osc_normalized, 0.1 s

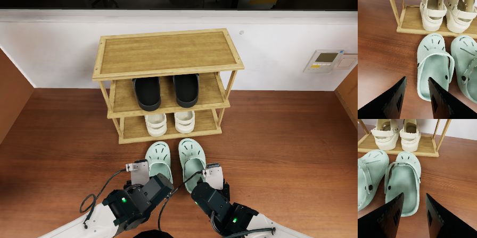R 244 -85 88, 80 8 -60, 14 -99 5, 42. L 228 134 103, 68 12 -73, 20 -98 2, 42. Camera -11 9 786, 59 1 -80, 2 -100 0

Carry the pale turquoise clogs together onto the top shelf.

[0.000, 0.000, 0.000, 0.000, 0.000, 0.000, 0.10, -0.006, -0.043, -0.012, 0.005, -0.042, -0.048, 0.08]
